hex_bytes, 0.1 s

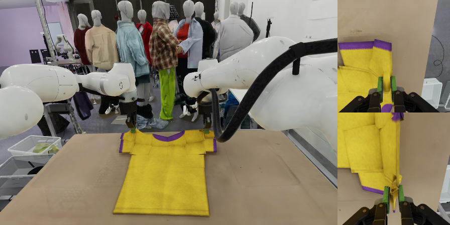R 160 485 809, 0 100 0, 5 0 100, 12. L -210 484 848, 1 100 0, 5 0 100, 12. Camera 567, -2 42 91, 100 6 0

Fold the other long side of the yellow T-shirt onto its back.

7FC81C8AB800800800FF28008288AF800800800FF0
